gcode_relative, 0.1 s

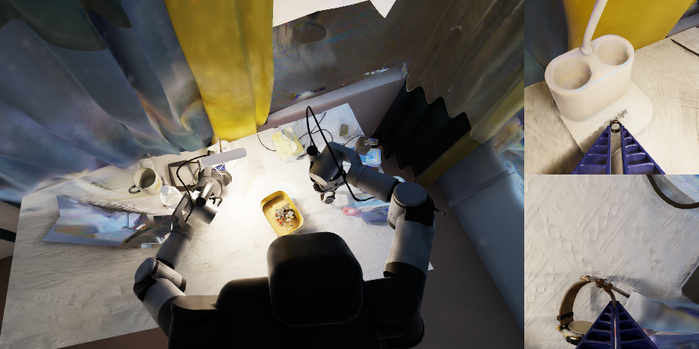R 423 -230 55, 6 -19 -98, 29 -93 20, 4. L 567 182 34, 78 -26 -58, -25 -96 10, 12. Camera 26 57 1308, 36 -2 -93, -9 -100 -1

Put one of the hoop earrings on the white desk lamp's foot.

T1 G91 G1 X0.0 Y0.0 Z0.0 A0.0 B0.0 C0.0 S0.0
T2 G91 G1 X0.4 Y-0.7 Z0.0 A0.0 B0.0 C0.0 S21.9
